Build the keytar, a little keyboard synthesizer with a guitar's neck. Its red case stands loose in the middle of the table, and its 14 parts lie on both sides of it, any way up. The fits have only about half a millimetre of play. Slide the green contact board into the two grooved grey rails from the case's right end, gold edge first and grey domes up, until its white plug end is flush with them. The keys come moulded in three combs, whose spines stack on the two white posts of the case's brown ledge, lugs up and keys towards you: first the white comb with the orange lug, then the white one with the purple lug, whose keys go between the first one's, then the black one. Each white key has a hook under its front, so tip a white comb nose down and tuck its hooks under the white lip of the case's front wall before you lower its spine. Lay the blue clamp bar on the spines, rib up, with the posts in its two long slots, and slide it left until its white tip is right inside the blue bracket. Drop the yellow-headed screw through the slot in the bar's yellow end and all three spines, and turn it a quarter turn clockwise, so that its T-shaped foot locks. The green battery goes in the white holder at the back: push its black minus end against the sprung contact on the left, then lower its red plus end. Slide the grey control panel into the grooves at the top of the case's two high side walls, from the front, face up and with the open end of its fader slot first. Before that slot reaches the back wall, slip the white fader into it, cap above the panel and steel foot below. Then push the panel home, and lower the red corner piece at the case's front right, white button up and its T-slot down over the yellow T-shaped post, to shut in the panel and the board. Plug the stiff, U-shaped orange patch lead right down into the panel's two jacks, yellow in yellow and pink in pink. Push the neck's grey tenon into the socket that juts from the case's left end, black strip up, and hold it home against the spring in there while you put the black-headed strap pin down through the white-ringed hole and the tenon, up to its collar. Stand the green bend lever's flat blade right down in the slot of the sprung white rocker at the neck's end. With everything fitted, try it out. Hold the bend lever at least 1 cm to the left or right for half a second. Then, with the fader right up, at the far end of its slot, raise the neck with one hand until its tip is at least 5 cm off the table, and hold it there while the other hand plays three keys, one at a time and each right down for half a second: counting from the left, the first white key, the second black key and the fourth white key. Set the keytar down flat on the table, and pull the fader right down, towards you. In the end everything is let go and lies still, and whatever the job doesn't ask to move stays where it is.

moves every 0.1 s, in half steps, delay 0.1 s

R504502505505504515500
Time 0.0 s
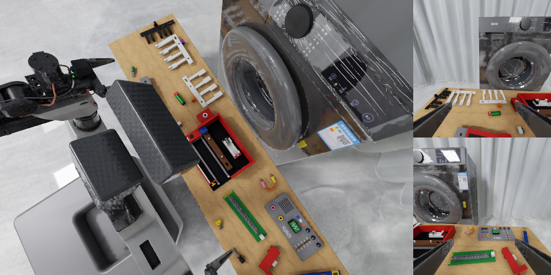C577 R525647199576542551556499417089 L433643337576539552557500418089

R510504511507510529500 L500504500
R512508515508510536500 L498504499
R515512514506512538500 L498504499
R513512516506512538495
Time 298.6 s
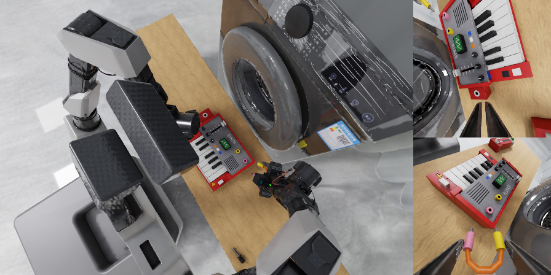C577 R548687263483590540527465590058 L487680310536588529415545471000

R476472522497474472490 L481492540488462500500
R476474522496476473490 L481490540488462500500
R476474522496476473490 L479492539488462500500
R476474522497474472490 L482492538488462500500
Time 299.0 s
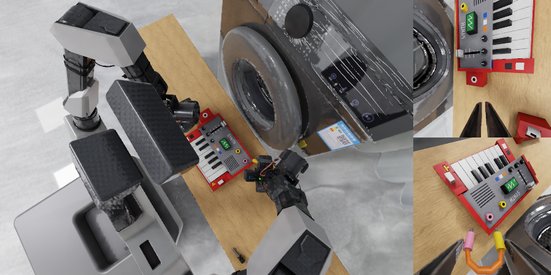C577 R545684266497594533504468595058 L482679317528591530427541446000

R476474522497474472490 L481492540488460500500
R476476522496476473490 L481490540488460500500
R476476522496476473490 L479490539488462500500
R477476521497476472490 L479492539490462501500
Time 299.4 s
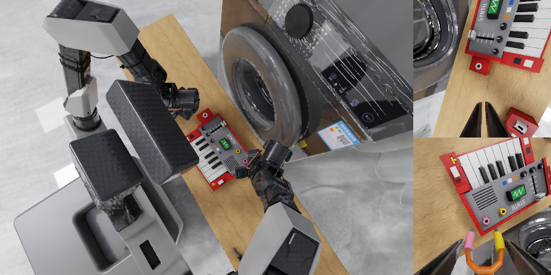C577 R541681269511595528481475595058 L478678323520594528445535424000

R477476521496474473490 L481492540490462501500
R475478520496474473490 L481492540488460500500
R476478522496476473490 L480492542488460500500
R474482521496476473490 L478492541488460500500
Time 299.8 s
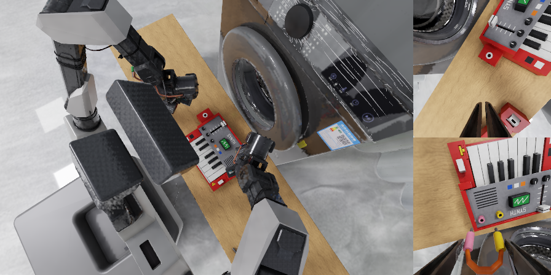C577 R538678273527593526460486591058 L474677330513596524467527410000

R476482522496476473490 L478492541488460500500
R477518516495480478490 L478492541490460501500
R480550513498484484490 L480492542490460501500
R486546500497492493490 L479492539488462500500
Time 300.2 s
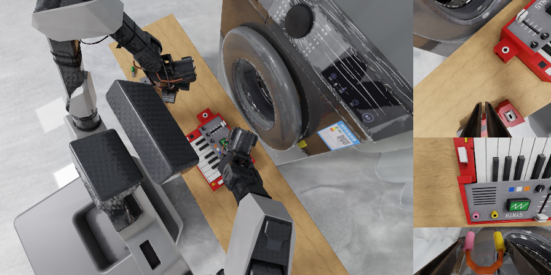C577 R535678277540587528445498584058 L469676337507598518493519402000

R491522496 L479492539488460500500
R498496503 L478492541490460501500
R501492506 L480492542490460501500
R501492506 L487494527494476501500
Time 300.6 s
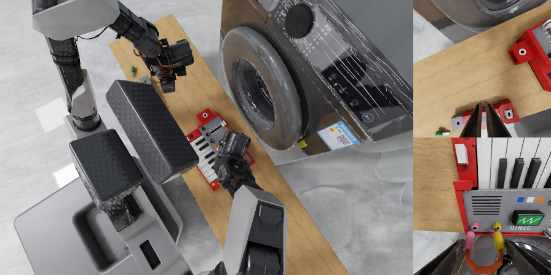C577 R533684276541587527443501582058 L465675344502599510519510402000

R502492504 L488494526496478499500
R501492503 L486494522493476500500
R501494503 L485494526493474500500
R500498500 L492496516496486499500
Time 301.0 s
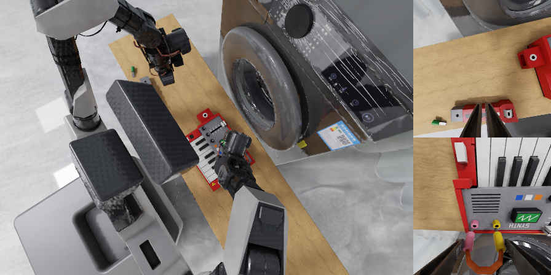C577 R534682276541587528444500583058 L462674349501600505537504407000

L493498514497488501500
L492498512497486501500
L492496516497484501500
L492498516496484499500
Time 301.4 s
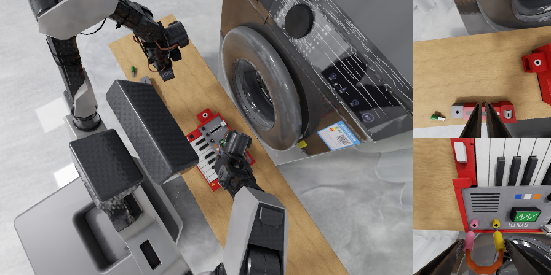C577 R534682277541587528444500583058 L461673351501600503544502410000

L492498516496484499500
L492500512496488502500
L496500507499494502500
hold
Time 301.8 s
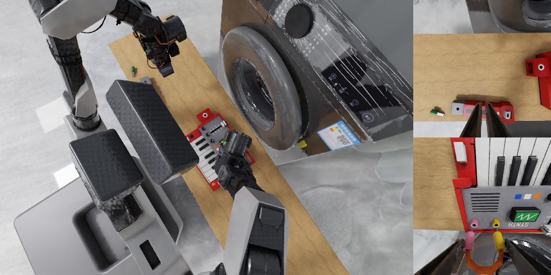C577 R534682277541587528443500582058 L460673353501600501551501414000

hold
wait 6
R499504504499500502490
R500508507
R501510506499498502490
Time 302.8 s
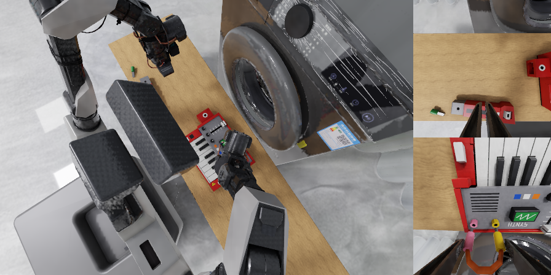C577 R534682277540587529443499582058 L460673353500600501551501414000

R500514500
R501508498
R501506498
hold
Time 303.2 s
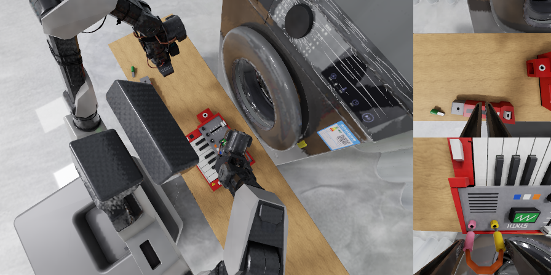C577 R534684277540587528443499582058 L460673353500600501551501414000

hold
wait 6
R500502500
R500504500
R500506500
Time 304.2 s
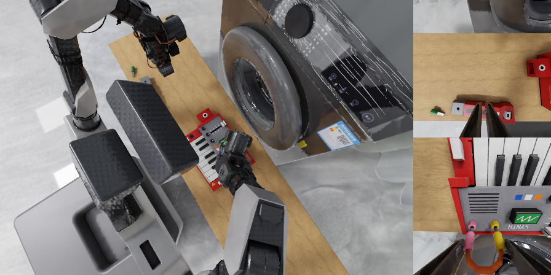C577 R534684277540587528443499582058 L460673353500600501551501414000

R500506500
R500508500
R500508500
R500506500
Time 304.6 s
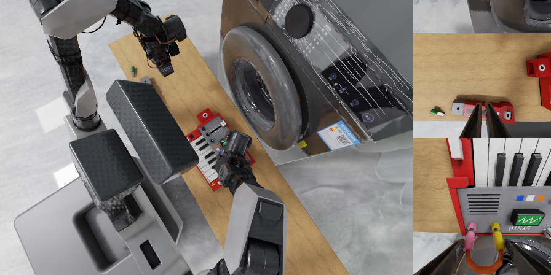C577 R534685277540587528443500582058 L460673353500600501551501414000

hold
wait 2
R502504501
R501508503498498499490
R501508503
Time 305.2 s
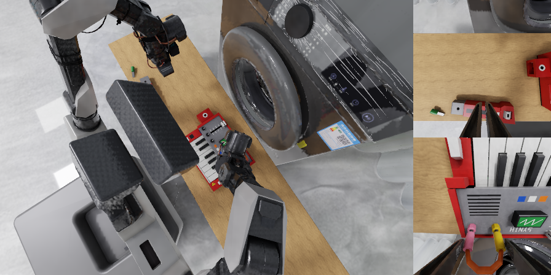C577 R534686277539588528442500582058 L460673353500600501551501414000

R500508500
R500508500
R500508500
R502506501
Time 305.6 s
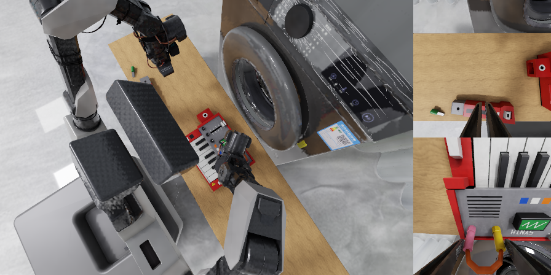C577 R534687278540587528442500582058 L460673353500600501551501414000

R502504501
R502504501
R500504500
R500504500
R500504500
R500504500
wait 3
R500504500
hold
hold
R500504500500500500514
R500504500500500500513
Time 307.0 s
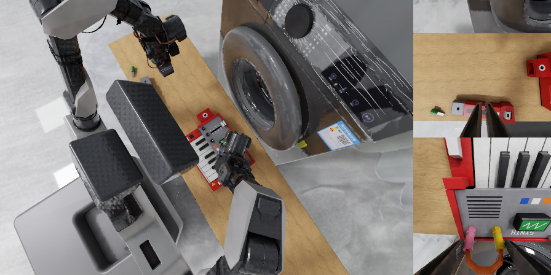C577 R534687278540587528442500581059 L460673353500600501551501414000

R498502499499500502509
R498494499
R500494500
R502494501
